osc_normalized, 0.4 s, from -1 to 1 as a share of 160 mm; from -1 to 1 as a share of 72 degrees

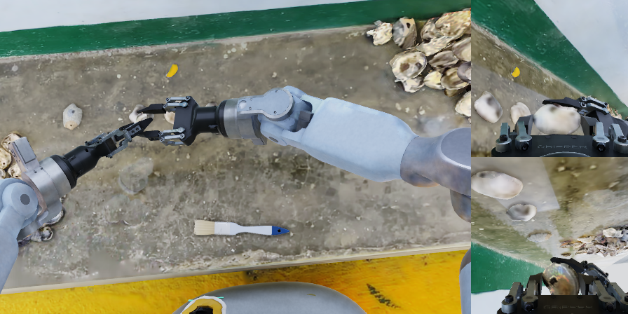R 502 207 104, 15 93 -34, -97 19 11, 45. L 502 205 107, 54 -76 -37, -17 -53 83, 60. Camera 167 53 1207, 22 -2 -98, -10 -100 0

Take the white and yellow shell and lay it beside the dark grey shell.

[0.000, -0.003, -0.003, -0.002, -0.002, -0.003, -0.16, -0.002, -0.008, 0.006, 0.000, 0.000, 0.000, 0.62]
